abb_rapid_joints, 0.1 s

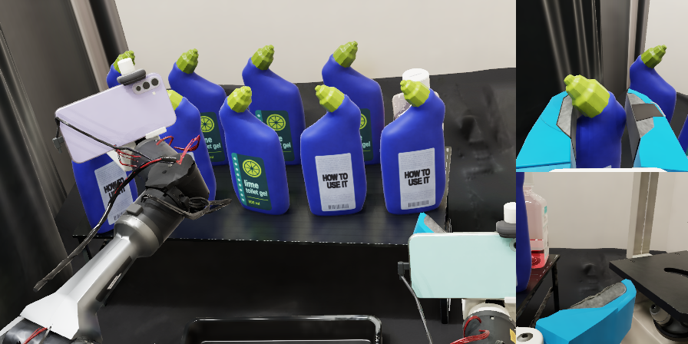R joints -1 91 -33 5 -54 134, 508 -304 236, 99 -13 0, -13 -99 -3, 141. L joints -23 133 -134 82 64 58, 664 258 348, 79 61 -8, 61 -79 -5, 56. Camera -268 -199 883, 80 19 -57, 12 -98 -16
T_ROB_R: MoveAbsJ [-1.1,91.3,-33.1,4.9,-54.2,134.5], vmax, fine, tool0;
T_ROB_R: g_MoveTo 141.2;
T_ROB_L: MoveAbsJ [-22.7,133.2,-134.0,81.8,64.2,58.4], vmax, fine, tool0;
T_ROB_L: g_MoveTo 56.1;

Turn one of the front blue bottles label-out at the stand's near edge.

T_ROB_L: MoveAbsJ [-22.9,132.0,-134.4,83.8,64.6,57.6], vmax, fine, tool0;
T_ROB_L: g_MoveTo 16.3;
